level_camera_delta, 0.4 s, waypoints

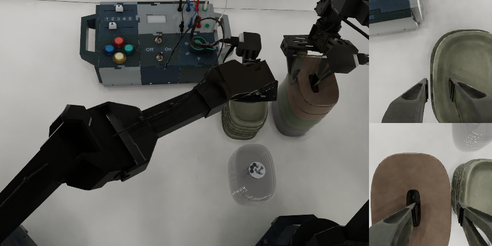R 321 605 377, -5 92 -38, -100 -7 -4, 48. L 174 670 366, 0 95 33, 100 2 -5, 23. Camera 767, 8 92 40, 100 -8 0

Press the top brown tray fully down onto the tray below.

R501501500501500501481 L500500500500500500501
